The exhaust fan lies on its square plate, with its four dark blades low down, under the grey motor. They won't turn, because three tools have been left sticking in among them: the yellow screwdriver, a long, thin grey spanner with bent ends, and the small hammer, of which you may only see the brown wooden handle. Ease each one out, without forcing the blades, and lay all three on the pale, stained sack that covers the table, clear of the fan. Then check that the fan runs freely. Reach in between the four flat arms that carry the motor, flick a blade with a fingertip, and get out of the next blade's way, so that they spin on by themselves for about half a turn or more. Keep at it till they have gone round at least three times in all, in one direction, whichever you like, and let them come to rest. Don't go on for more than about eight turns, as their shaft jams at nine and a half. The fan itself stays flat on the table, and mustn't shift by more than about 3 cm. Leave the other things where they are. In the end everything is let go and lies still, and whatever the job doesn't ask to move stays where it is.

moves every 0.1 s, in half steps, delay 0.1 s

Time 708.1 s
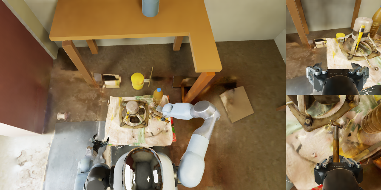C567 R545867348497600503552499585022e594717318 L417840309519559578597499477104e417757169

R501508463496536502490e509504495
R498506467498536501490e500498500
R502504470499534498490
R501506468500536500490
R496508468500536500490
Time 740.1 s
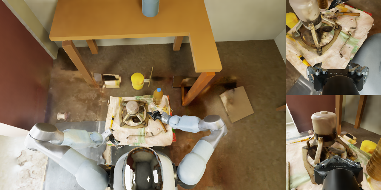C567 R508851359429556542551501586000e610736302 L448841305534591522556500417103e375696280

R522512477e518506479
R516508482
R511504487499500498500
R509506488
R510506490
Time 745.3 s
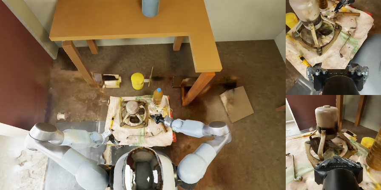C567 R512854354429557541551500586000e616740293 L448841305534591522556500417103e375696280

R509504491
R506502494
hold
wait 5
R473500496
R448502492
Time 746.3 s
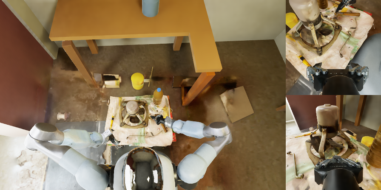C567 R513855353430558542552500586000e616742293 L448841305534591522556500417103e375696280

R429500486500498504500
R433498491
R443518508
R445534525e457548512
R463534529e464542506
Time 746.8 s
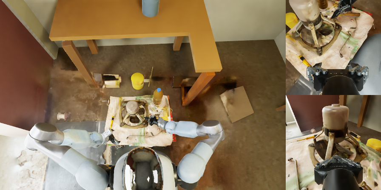C567 R496858353428556541550501586000e608747298 L448841305534591522556500417103e375696280

R469522540
R461514553
R468504545
R490472565
R503444589
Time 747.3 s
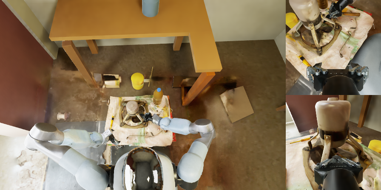C567 R489861362428557540550502586000e601752300 L448841305534591522556500417103e375696280

R520430583e520472503
R538438550e536474487
R548458504
R536462483
R516478482
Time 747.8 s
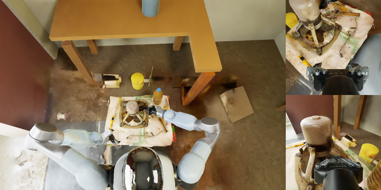C567 R498847371429556542551501586000e607746300 L448841305534591522556500417103e375696280

R501492493
R497498499
R499498503
hold
hold
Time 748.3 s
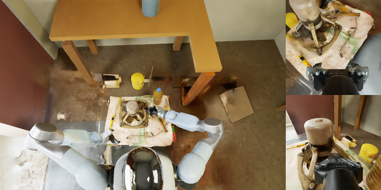C567 R498846370429556542551501586000e609744298 L448841305534591522556500417103e375696280

hold
hold
hold
hold
R516508482
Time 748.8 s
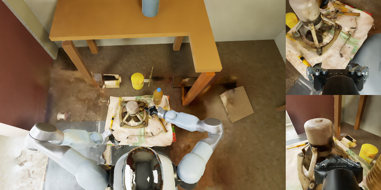C567 R498846370429556542551501586000e610744298 L448841305534591522556500417103e375696280

R531516465
R540526451
R537524450
R520514471
R520512473
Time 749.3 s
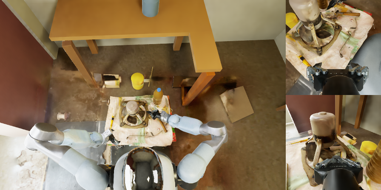C567 R506850362429557541551501586000e614744294 L448841305534591522556500417103e375696280

R520510473
R526516468499500498500
R518512474
R515508481e512506480
R514508483e510506481
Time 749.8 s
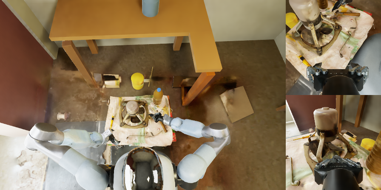C567 R510853356429557541550500586000e617744290 L448841305534591522556500417103e375696280

R511506487
R508502489
R508504489
R511506487499502498500
R508506486
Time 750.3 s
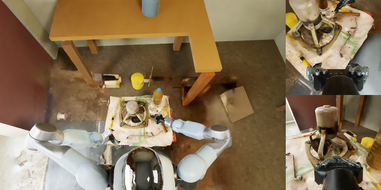C567 R513854354429557542551500586000e618744288 L448841305534591522556500417103e375696280

R504502491
R502502495
hold
hold
R487514493
R471526488501500502500
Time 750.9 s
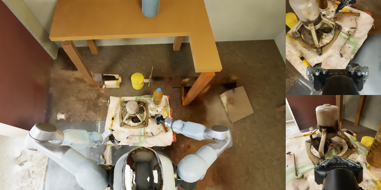C567 R513855353430558542552500586000e618746288 L448841305534591522556500417103e375696280

R459532483500498504500
R465534485502500504500
R467534490
R465534485501500502500
R464530508
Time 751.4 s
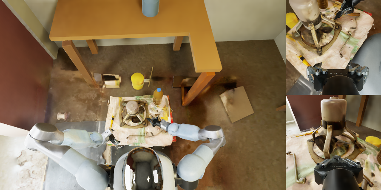C567 R502863349428555543551500586000e611753290 L448841305534591522556500417103e375696280

R465530528
R451488552e469520514
R437454559e478504519
R454428582
R481424595
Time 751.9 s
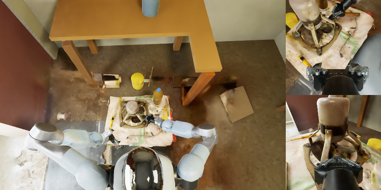C567 R490859360428555541551501586000e606755294 L448841305534591522556500417103e375696280

R526428573
R545426541
R548450497e550472471
R534458479e545480466
R514478479
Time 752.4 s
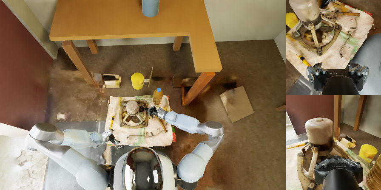C567 R500844368428555543551500586000e612748294 L448841305534591522556500417103e375696280

R500492491
R496496500
hold
hold
hold
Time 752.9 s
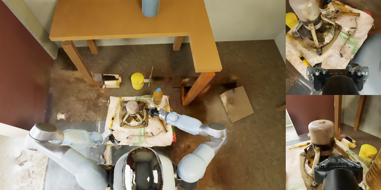C567 R500843367428555543551500586000e614747292 L448841305534591522556500417103e375696280

hold
hold
hold
hold
hold
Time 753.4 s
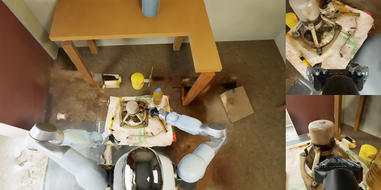C567 R500843367428555543551500586000e615746291 L448841305534591522556500417103e375696280

R522482486495500496526
R543464470493500490526
R551452468493500488540
R542452464493498488531
R542450464493498488540
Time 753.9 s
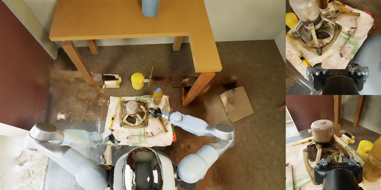C567 R510836361434564539551501586045e623738286 L448841305534591522556500417103e375696280

R544450464493500488533
R543450463494500489540e539462454
R543452463493498490533e535464451
R525470479494500494521
R505486497500500500507
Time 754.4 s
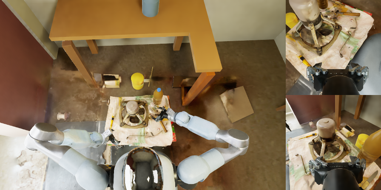C567 R521826353440572535551501586102e631728278 L448841305534591522556500417103e375696280

R497496499
hold
hold
hold
hold
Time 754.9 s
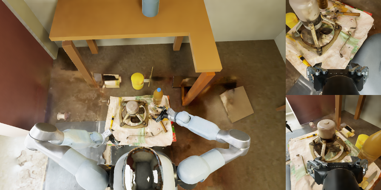C567 R521826353440572535551501586103e631728277 L448841305534591522556500417103e375696280

hold
hold
hold
hold
hold
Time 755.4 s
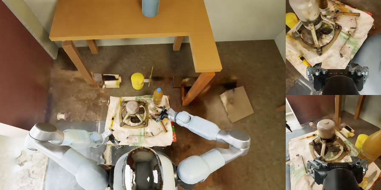C567 R521826353440572535551501586103e631728277 L448841305534591522556500417103e375696280

hold
hold
hold
hold
hold
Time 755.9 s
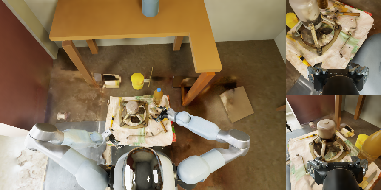C567 R521826353440572535551501586103e631728277 L448841305534591522556500417103e375696280

done
